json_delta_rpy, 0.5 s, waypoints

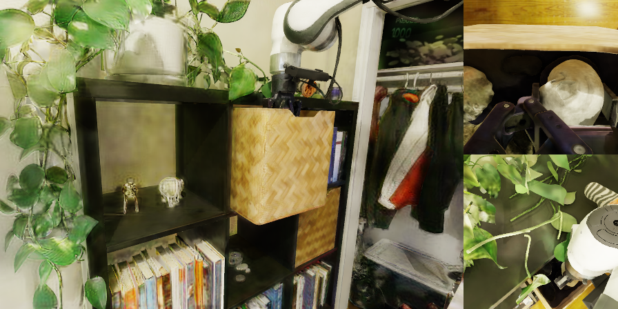R 554 131 259, -1 -1 -100, 8 100 -1, 62. Camera 74 699 319, 77 -61 -18, -62 -79 3

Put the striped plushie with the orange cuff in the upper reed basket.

{"arm": {"position": {"x": 2.9, "y": 1.1, "z": -6.3}, "rotation": {"roll": 0.4, "pitch": -0.4, "yaw": 0.0}, "grip": 0.85}}
